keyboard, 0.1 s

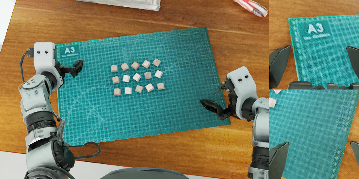R 213 712 203, -45 75 48, 87 24 44, 82. L -189 733 306, 23 65 72, 97 -22 -11, 82. Camera 753, 0 96 30, 100 0 0

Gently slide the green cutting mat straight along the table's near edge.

R> f1 w3
